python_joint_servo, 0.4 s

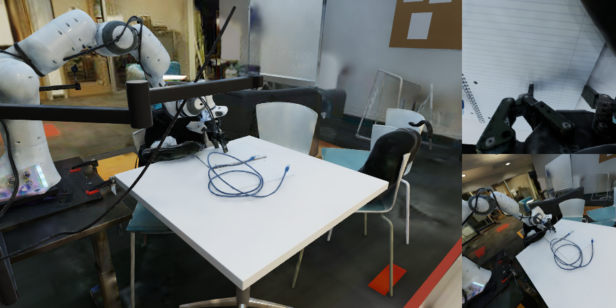R joints 5 58 -6 -87 -14 160 21, 754 -17 10, 26 -16 -95, 15 98 -12, 79. Camera -108 -1094 534, 60 71 -37, 76 -65 -1
arm.servo_j([0.083, 1.011, -0.112, -1.515, -0.248, 2.785, 0.369])
arm.gripper.move(0.079)

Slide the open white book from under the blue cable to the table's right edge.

arm.servo_j([0.035, 0.912, -0.107, -1.730, -0.303, 2.888, 0.288])
